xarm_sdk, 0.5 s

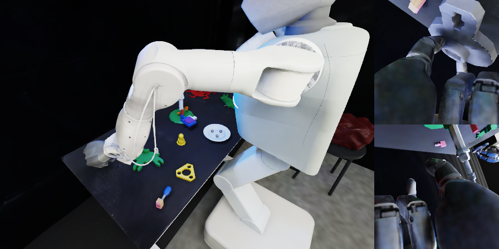R 524 -176 170, 27 57 -78, -96 11 -25, 28, tips -47 -75 201, -45 -112 201, -26 -75 100, -5 -78 93, 13 -85 83. L 532 511 73, 59 -18 -79, 31 95 1, 32, tips -44 76 196, -45 119 198, -25 77 99, -4 79 94, 15 84 84. Camera -80 660 622, 51 -60 -62, -77 -64 0
right.set_servo_cartesian([524.2, -176.4, 170.2, -162.2, 35.1, -85.8])
right.set_gripper_position(251)
right.move_thumb(-47.2, -75.2, 200.9)
right.move_index(-44.8, -112.4, 200.6)
right.move_middle(-25.6, -75.5, 100.2)
right.move_ring(-4.6, -77.8, 93.4)
right.move_little(13.5, -84.6, 83.3)
left.set_servo_cartesian([531.8, 510.9, 73.2, 179.2, 38.0, 161.6])
left.set_gripper_position(288)
left.move_thumb(-44.3, 76.0, 196.4)
left.move_index(-44.9, 118.9, 198.0)
left.move_middle(-24.6, 76.6, 99.3)
left.move_ring(-4.4, 78.7, 94.3)
left.move_little(14.9, 84.1, 84.1)

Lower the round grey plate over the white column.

right.set_servo_cartesian([536.5, -240.5, 182.6, -162.4, 36.2, -87.0])
right.set_gripper_position(274)
right.move_thumb(-47.1, -75.4, 200.8)
right.move_index(-44.6, -112.0, 200.5)
right.move_middle(-25.7, -75.5, 100.1)
right.move_little(13.4, -84.7, 83.3)
left.set_servo_cartesian([531.9, 511.0, 73.4, 179.3, 38.0, 161.8])
left.set_gripper_position(0)
